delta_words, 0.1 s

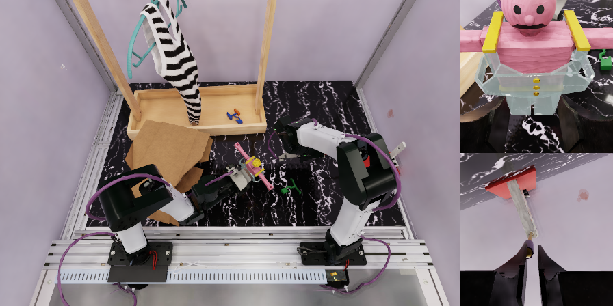R 348 734 442, 74 63 24, -2 -34 94, 14. L 46 756 371, 78 9 62, 57 30 -76, 54. Camera 853, -1 86 51, 100 2 0

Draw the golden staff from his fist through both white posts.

R right 9 tipaway 0 close 14 L right 0 close 40
